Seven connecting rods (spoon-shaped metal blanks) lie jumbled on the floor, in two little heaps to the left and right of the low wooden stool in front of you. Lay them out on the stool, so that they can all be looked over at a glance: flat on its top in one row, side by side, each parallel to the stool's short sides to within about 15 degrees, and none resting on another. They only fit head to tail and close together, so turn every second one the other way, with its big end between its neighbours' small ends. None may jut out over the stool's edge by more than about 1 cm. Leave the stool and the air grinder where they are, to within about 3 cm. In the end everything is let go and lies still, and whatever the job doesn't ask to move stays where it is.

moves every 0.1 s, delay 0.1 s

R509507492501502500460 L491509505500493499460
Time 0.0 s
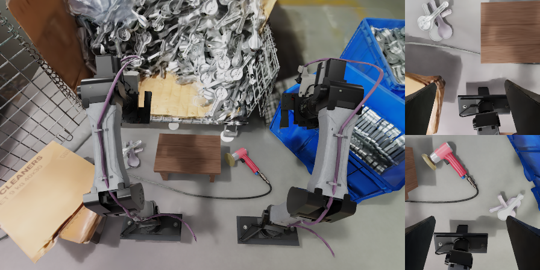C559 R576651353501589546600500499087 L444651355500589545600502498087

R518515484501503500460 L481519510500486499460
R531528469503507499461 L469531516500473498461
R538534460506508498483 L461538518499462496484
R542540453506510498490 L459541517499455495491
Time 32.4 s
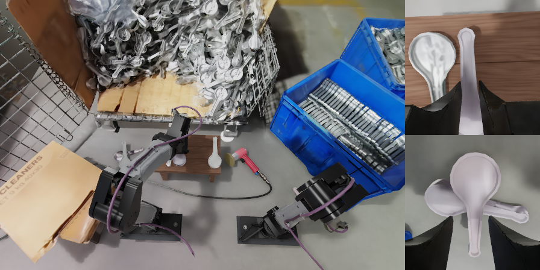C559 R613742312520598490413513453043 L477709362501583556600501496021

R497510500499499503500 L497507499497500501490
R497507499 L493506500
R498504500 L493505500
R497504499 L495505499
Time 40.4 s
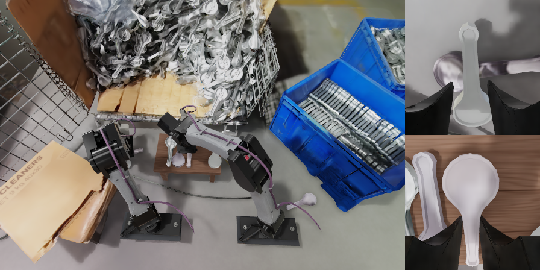C559 R486710359508591541600493497020 L404745371473585545596520519043

R496501501 L502499502
R496501502
R496501502
R497501501
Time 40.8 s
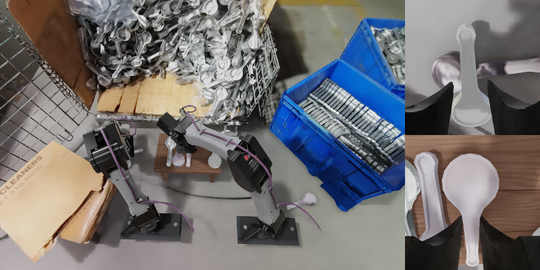C559 R486711359508591541600493496020 L404745371474585546596520519043

R498501500
hold
hold
hold
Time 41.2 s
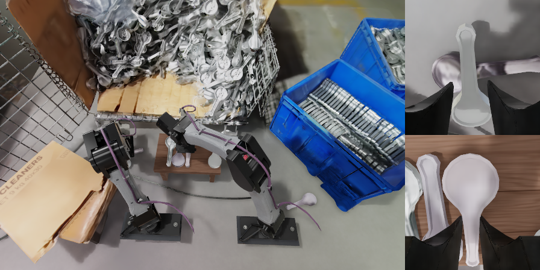C559 R485711360508591541600493495020 L404745371473585546596520519043

hold
R500501500500499500514 L500500500500500500460
R500501500500499500512 L499499500500500500460
R500501500500499500510 L499499500500500500478
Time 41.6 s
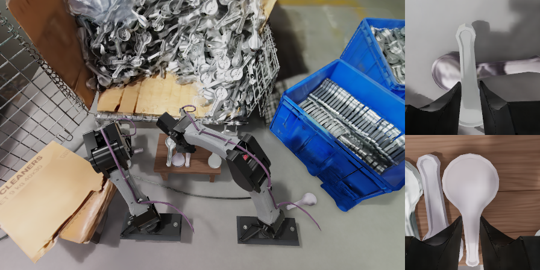C559 R485711359508591541600493495031 L404745371473585546596520519021

L499499500500500500480
L499499501500500500480
L499499500500500500480
R501497500500500501500 L499499501
R500494500
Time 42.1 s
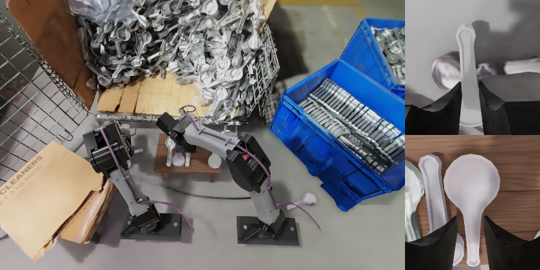C559 R485711360508591541600494495031 L404745371474585545596520519021

R500484500502500503500 L498493503501500501490
R499474501504500506500 L497487505503500502490
R498462501506500508500 L496474507505500503490
R498450502508500511500 L495461508507500504490
R523452493507504509500 L496438509507501502490
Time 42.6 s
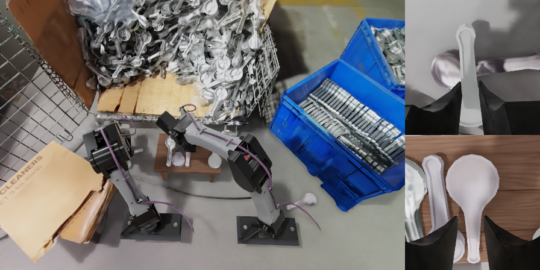C559 R485706360505590543600497495031 L404742371474585545596520519021

R548461484505508506500 L499424508505503500490
R571476477503513503500 L505414510505505498490
R581486478503517502500 L510408515508507498490
R585493478504521501500 L525413511508508497490
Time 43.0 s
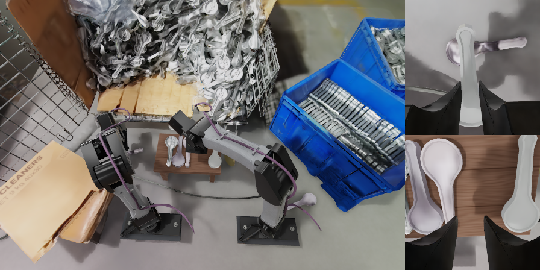C559 R502698352505589546599501487031 L407720369478588542597516517021

R584496477504522501500 L539421508507510495490
R583497477505524501500 L556436504505510494490
R584499476504525500500 L565447502505509493490
R585502474503526499500 L573464498505508492490
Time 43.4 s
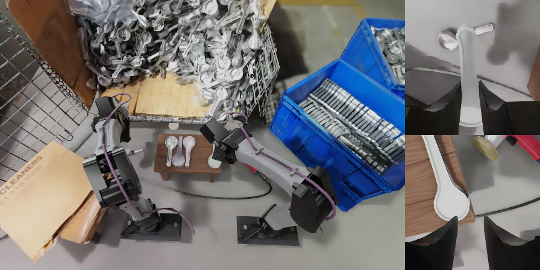C559 R528697343515588546594502465031 L423699367488590543599510506021

R585505473503526499500 L575474496504506491490
R584508472503525498500 L574492493503504491490
R583510471502524497500 L572508489501502491490
R581513470501522497500 L551522489500500493490
